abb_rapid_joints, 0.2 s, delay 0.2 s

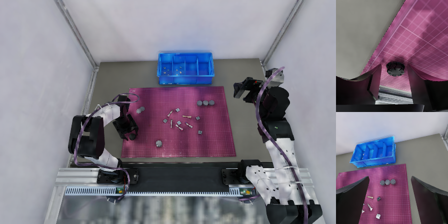R joints 0 45 51 -16 -3 16, 311 -282 323, 98 7 -17, 2 -96 -28, 84. L joints -6 92 47 -46 -1 -40, 218 265 16, 0 2 -100, 55 -84 -2, 50. Camera -156 14 957, 48 4 -88, 1 -100 -4
T_ROB_R: MoveAbsJ [0.1,45.3,50.7,-15.6,-2.6,15.7], vmax, fine, tool0;
T_ROB_R: g_MoveTo 84.4;
T_ROB_L: MoveAbsJ [-6.5,91.5,47.3,-46.3,-1.4,-39.8], vmax, fine, tool0;
T_ROB_L: g_MoveTo 49.7;

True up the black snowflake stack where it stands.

T_ROB_L: MoveAbsJ [-6.4,91.8,46.9,-45.4,0.1,-38.8], vmax, fine, tool0;
T_ROB_L: g_MoveTo 50.3;
